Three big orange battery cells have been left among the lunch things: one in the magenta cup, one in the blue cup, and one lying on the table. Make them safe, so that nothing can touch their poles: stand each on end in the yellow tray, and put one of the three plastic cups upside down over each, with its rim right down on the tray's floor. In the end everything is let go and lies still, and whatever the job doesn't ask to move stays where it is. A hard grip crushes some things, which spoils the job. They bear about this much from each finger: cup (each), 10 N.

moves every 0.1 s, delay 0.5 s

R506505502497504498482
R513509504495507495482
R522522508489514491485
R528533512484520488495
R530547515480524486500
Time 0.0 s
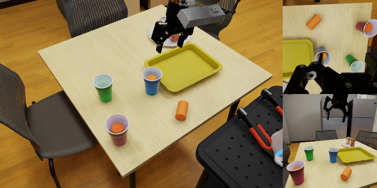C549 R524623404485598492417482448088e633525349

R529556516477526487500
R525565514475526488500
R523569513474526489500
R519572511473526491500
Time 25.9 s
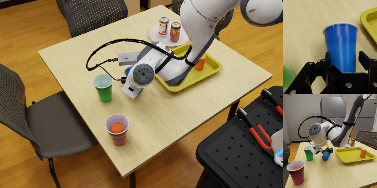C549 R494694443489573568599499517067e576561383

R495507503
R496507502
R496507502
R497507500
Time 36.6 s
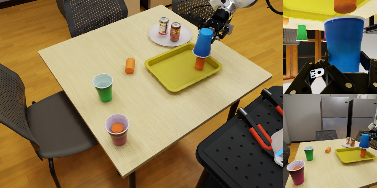C549 R574663475443533425579500439067e648584428

R503515501506500495500
R503530502507500495500
R504543502507499495500
R504550501506498497500
R503553500505498499500
R501551501504498500500
R500547501503498501500
R499542503504498501500
R498539505504498502500
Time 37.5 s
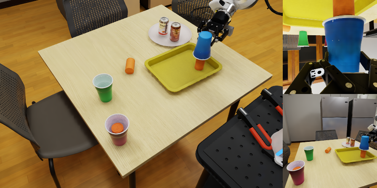C549 R574668475443537427578498438067e647583428

R498534507504498501500
R499530507504498501500
R500525507504498501500
R501522505504498501500
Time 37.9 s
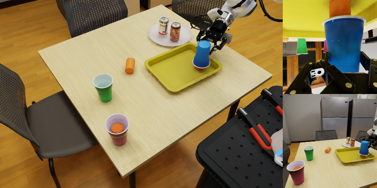C549 R575681474444539427579496438067e646589430

R500517506504499501500
R500515506504499501500
R500513506504498501500
R500513505504498501500
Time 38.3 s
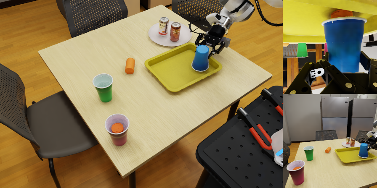C549 R575686474444539427579497438067e645593431

R499511504503499501500
R498509502
R498507501
R499505500
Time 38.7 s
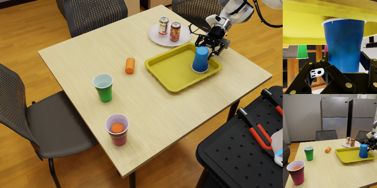C549 R575688474444539427579497438067e645594431

R499504500
R500503499
R501503499
R501503499
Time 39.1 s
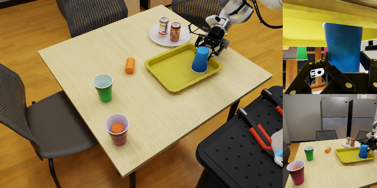C549 R575690475445541427579499439067e645596431

R501503499
R501503499
R501503499
R501503499
R501503499
R501503499
R501503499
R501503499500500500521
R501503499500500500521
R501501499500500500518
R500495499499500501509
R501490501
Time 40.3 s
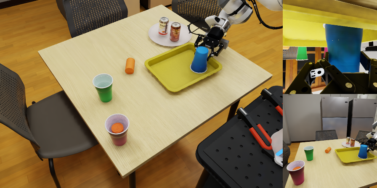C549 R575690475445541427579500439067e645597431

R501489502
R501490501
R501491499
R501493498
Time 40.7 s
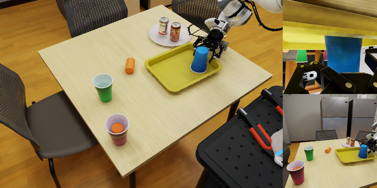C549 R575694475445541428579500439088e645598432

R501495498
R500497498
R504489504
R508481509
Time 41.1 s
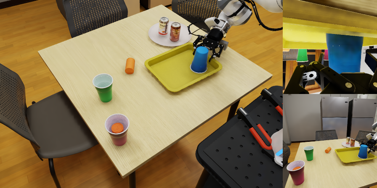C549 R575693476445542428579500439088e645598432

R514466519
R518454528
R502443523506499494482
R484438516512497490482
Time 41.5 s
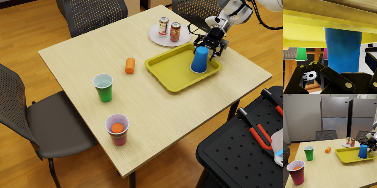C549 R575691475445541427580500440088e645597432

R462442502519493485485
R449450491525490480495
R441465482530489477500
R440476476533488476500
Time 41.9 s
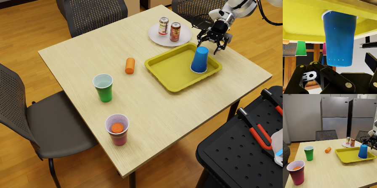C549 R580682480445541427580501441087e645594431

R440487474535488477500
R441493474536489478500
R439500476536489480500
R437504478537490482500
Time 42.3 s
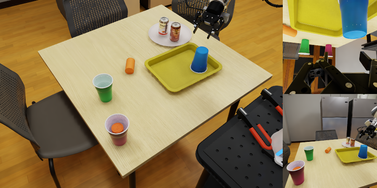C549 R568663484454558433584504445070e639578427

R434509481538490484500
R432513483538490486500
R432518486539490488500
R432521489539489489500
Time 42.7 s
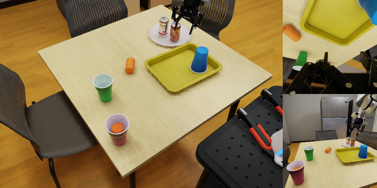C549 R545656478476585453591502458070e625559416

R435527492539489492500
R435532494538489494500
R438541498537489496500
R440550500536489497500
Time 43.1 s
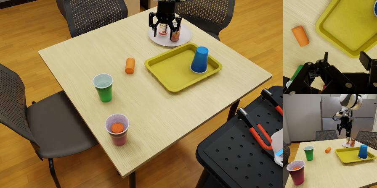C549 R523658470496599486595500470070e611551406

R448558504530490499500
R454562508524492500500
R463555511517494502500
R468546513512495503500
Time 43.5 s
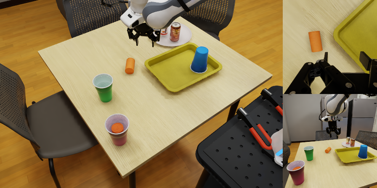C549 R504664466507596526598498482070e596553398

R474529511508496504500
R479516508505497504500
R482507504503498504500
R483504502502498504500
